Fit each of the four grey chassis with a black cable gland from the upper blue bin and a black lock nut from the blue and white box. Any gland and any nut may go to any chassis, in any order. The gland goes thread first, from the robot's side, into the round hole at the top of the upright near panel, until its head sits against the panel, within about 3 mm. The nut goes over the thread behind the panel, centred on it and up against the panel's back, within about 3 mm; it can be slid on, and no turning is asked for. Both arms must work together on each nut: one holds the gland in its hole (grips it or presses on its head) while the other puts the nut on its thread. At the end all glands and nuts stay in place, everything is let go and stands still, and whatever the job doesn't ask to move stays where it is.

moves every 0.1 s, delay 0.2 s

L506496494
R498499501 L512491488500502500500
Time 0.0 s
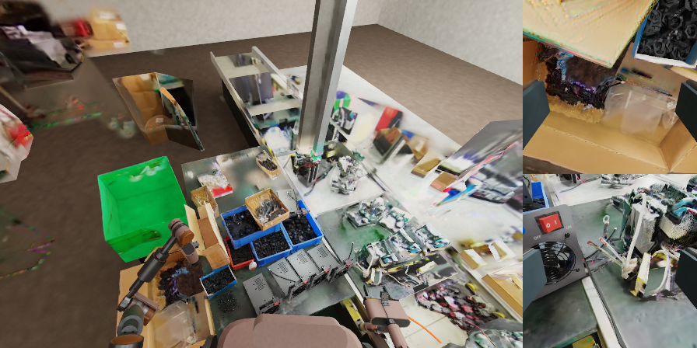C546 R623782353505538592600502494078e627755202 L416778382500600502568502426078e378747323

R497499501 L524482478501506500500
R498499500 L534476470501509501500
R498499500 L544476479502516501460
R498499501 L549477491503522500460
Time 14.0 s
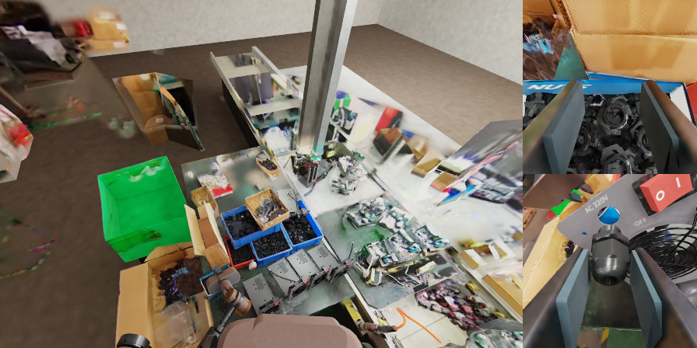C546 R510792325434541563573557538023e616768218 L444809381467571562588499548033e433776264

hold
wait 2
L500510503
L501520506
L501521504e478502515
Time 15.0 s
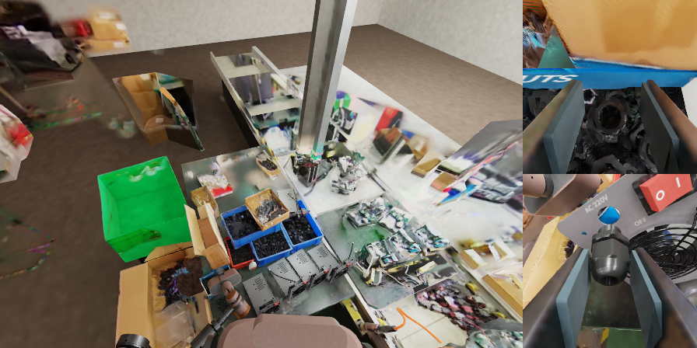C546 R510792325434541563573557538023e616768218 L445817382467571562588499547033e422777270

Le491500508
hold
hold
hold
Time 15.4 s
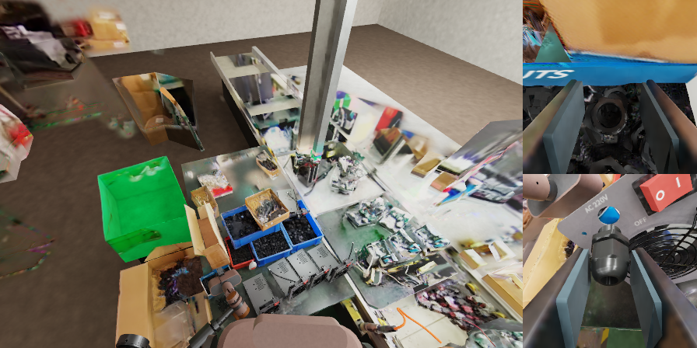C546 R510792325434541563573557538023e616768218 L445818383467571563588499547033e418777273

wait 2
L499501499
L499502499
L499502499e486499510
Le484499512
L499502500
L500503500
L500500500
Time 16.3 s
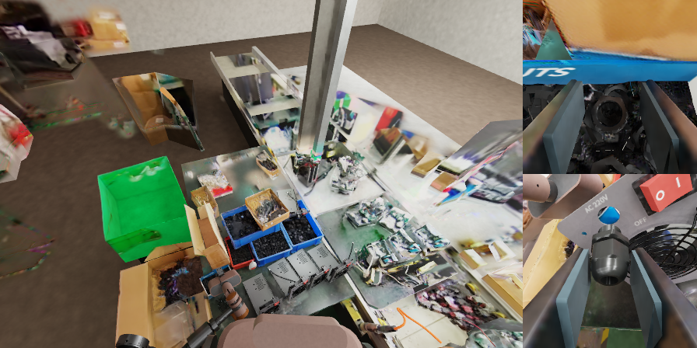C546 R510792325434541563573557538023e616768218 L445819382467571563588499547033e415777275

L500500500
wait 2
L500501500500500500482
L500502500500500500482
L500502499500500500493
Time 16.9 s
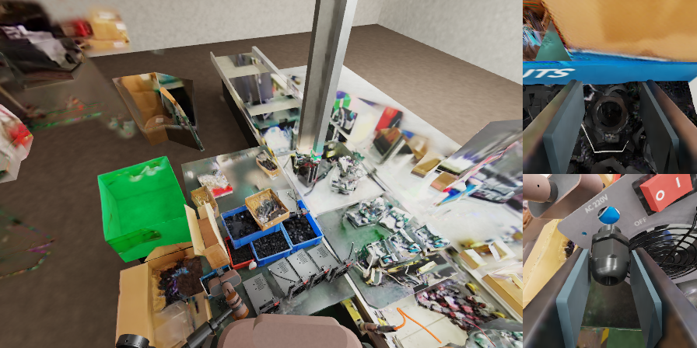C546 R510792325434541563573557538023e616768218 L445818383467570563588499547028e415777275

L500501499500500500493e495500503
L500500500500500500493e496499504
hold
hold
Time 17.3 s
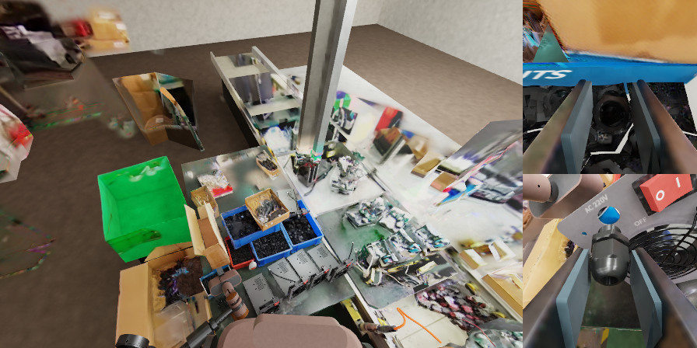C546 R510792325434541563573557538023e616768218 L445818383467570563588499547023e414777276

hold
R499500505 L501494500
R497499510 L501488499
R497499510 L505477497497500498490
R497499507 L509468496495500496490e503498517
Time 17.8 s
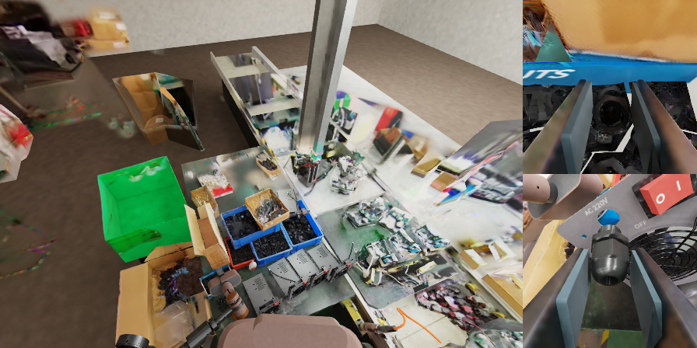C546 R510792327434541563572557538023e615768219 L445817382467571562588500547023e415777278

R498500504 L523465490487500490504e515496529
L535467483479502485500
L544467480475501481490
L545467478472500481490e541483549
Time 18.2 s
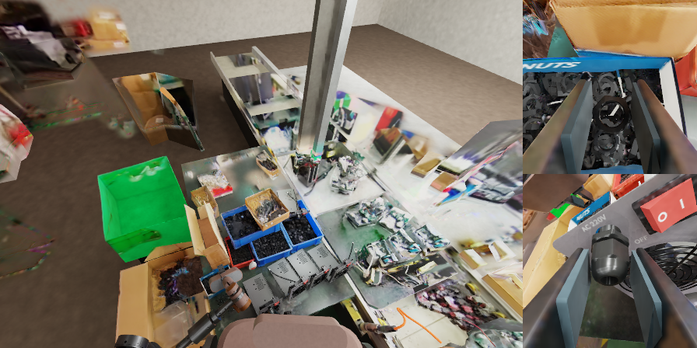C546 R509791329434541563572557538023e614769221 L451807377474582550589500546023e419776284

L546468478471500481504e536478551
L545469479472501481500
L545475477472501481490
L545480476471501481490e507479538
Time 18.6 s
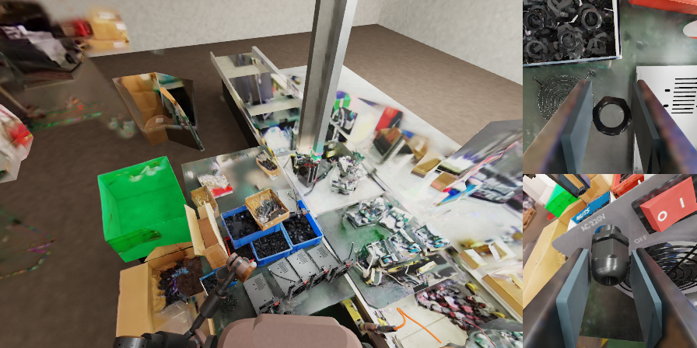C546 R509791329434541563572557538023e614769221 L471794365501600506589497545023e437768303

L543483476471502481504e496481535
L541484476471502481500
L539488477473502483490
L538490477475501484490e496491515
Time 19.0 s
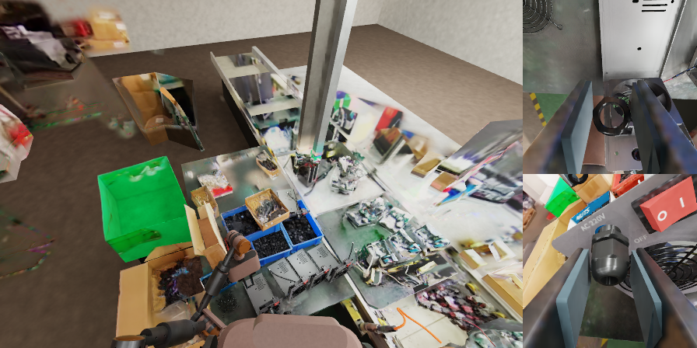C546 R509791329434541563572557538023e614769221 L488788355523592469588494546023e442762314

L528504481482501489504e491499506
L517517484490501494500
L510519487496500498490
L507517488e484507496
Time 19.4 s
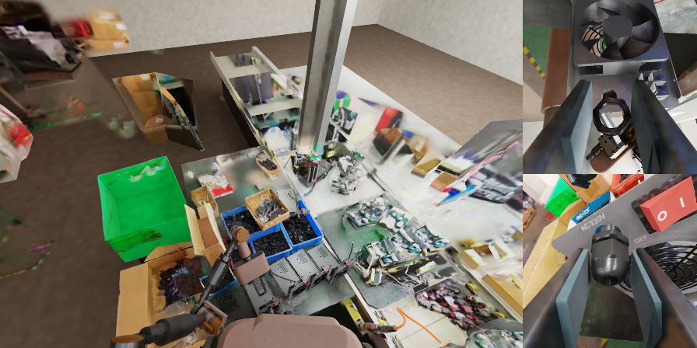C546 R509791329434541563572557538023e614769221 L501787346538572442588492547023e441759318

L505510492500500500504e479504502
L500504495
L500501498500500500490
Le494500503
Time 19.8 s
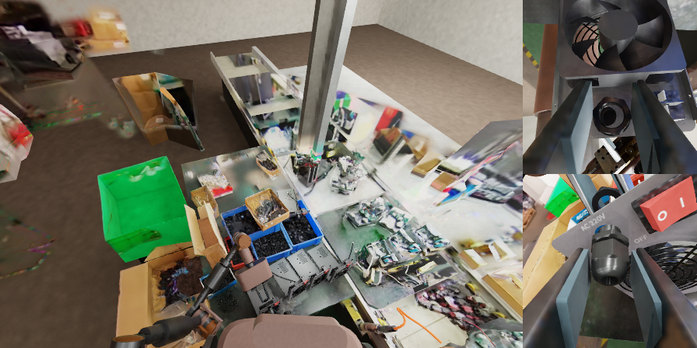C546 R509791329434541563572557538023e614769221 L504792342539570441588492548023e436761317

L500500500500500501504e494499503
hold
L499500500501500500490
hold
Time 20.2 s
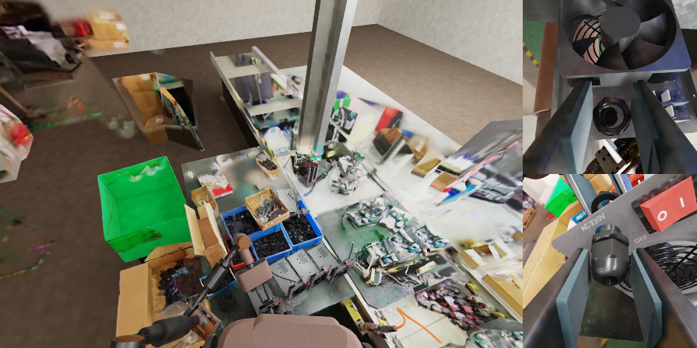C546 R509791329434541563572557538023e614769221 L504792341539570440587492548023e435761318

L500499501500500500504
hold
L500500500500500500490
hold
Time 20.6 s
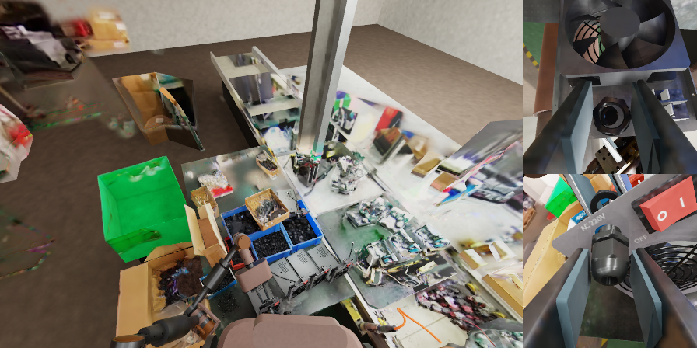C546 R509792329434541563572557538023e614769221 L504792341539570440587492548023e435761318

L500500500500500500504
R498500499
R497500498 L500500500500500500490
R498500498
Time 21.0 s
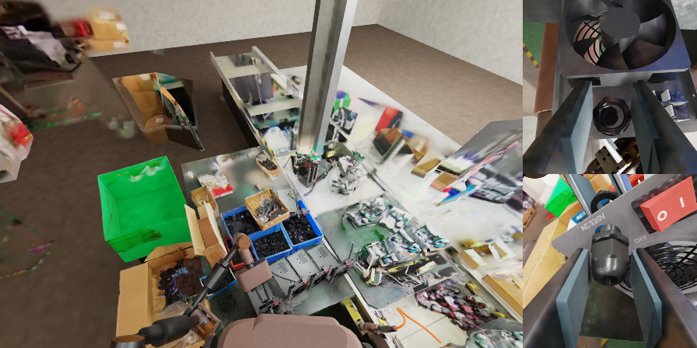C546 R509791329434541563572557538023e614769221 L504792341539570440587492548023e435761318

L500500500500500500504
hold
L500500500500500500490
R500500502
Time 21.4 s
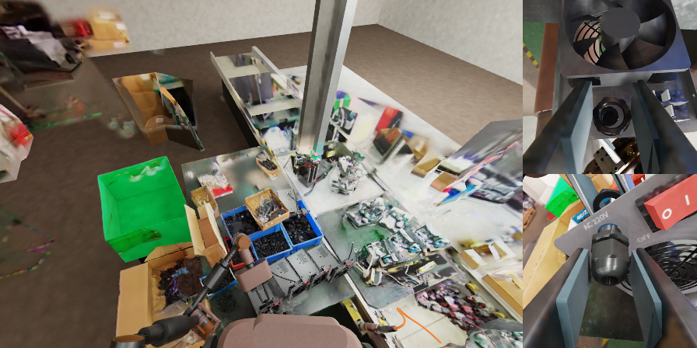C546 R509791329434541563572558538023e613769221 L504792341539570440587492548023e435761318

R500500504 L500500500500500500504
R499500503
R499499502 L500500500500500500490
R499499503
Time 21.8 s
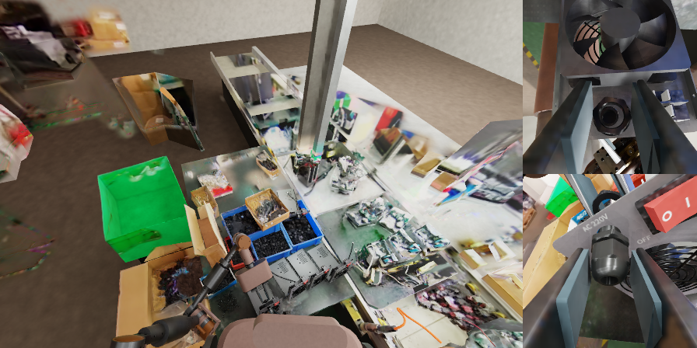C546 R509792329434541563572558538023e613770222 L504792341539570440587492548023e435761318

R498500503 L500500500500500500504
R498500503
R498500503 L500500500500500500490
R499500503
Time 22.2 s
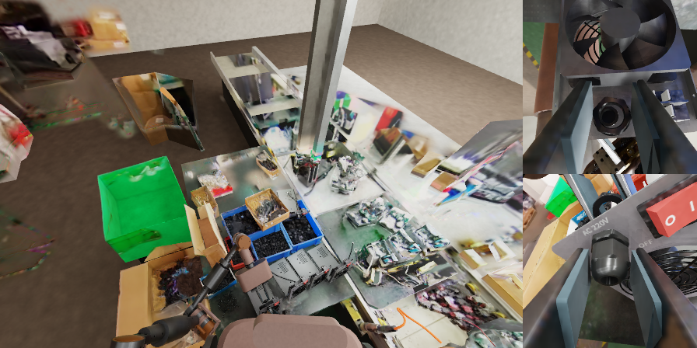C546 R508792330434541563572558538023e613770223 L504792341539570440587492548023e435761318

R499500503 L500500500500500500504
hold
L500500500500500500490
hold
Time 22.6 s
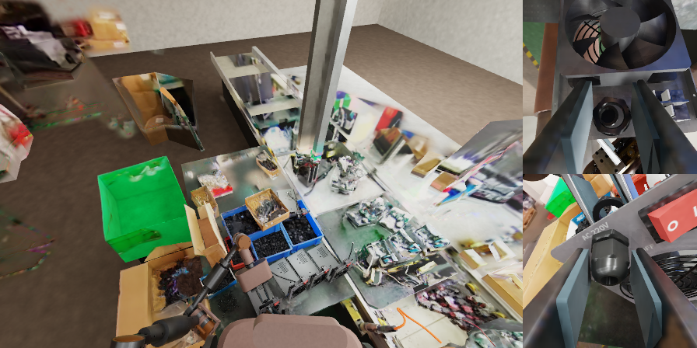C546 R507791331434541563572558538023e612770223 L504792341539570440587492548023e435761318

L500501500500500500504
hold
L500500500500500500490
L500502496501501500490
